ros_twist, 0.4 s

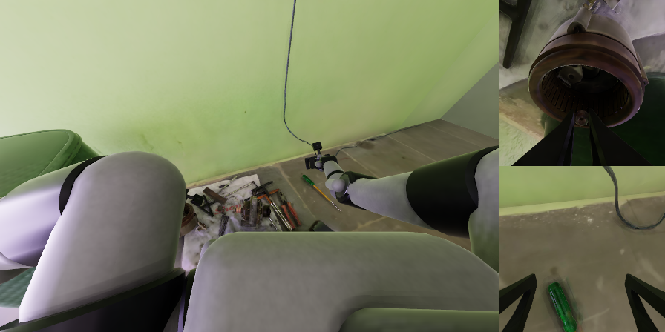R 689 -339 154, 73 -13 -67, 3 -98 22, 89. L 382 397 141, -10 24 -96, -99 2 11, 14. Base. Camera 61 61 750, 70 0 -71, 0 -100 0

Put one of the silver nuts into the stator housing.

right_twist: {linear: {x: 0.000, y: 0.000, z: 0.000}, angular: {x: 0.00, y: 0.00, z: 0.00}}
right_gripper: {position: 0.089}
left_twist: {linear: {x: -0.032, y: 0.048, z: -0.072}, angular: {x: 0.05, y: 0.07, z: -0.03}}
left_gripper: {position: 0.008}
cmd_vel: {linear: {x: 0.000, y: 0.000}, angular: {z: 0.000}}
